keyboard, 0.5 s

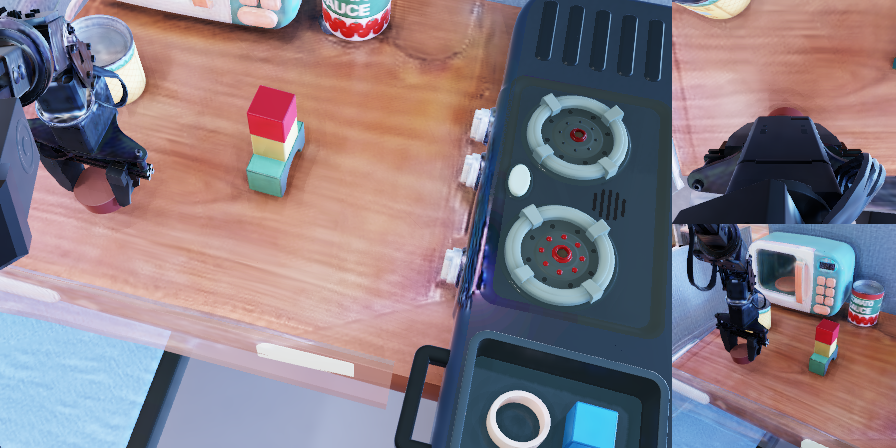R -189 563 356, 0 100 0, 96 -1 -28, 41. Camera 611, 0 87 49, 100 0 0

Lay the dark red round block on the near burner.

> d17 r1 s6 k2 e4 x41
